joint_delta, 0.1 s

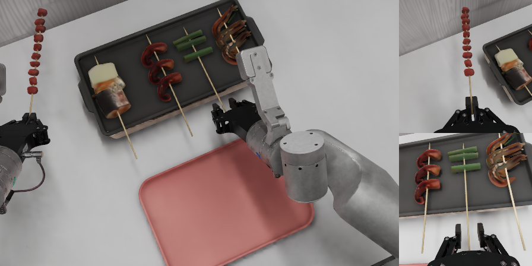R joints -2 8 -34 -108 45 40 -50, 431 -43 76, 71 11 -70, 2 -99 -14, 25. L joints -15 56 25 -102 -60 45 5, 509 277 148, 67 -25 -70, -35 -94 0, 3. Camera 153 123 913, 29 -12 -95, -38 -93 0

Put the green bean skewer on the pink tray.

R499499496512497491504475 L500500500500500500500497
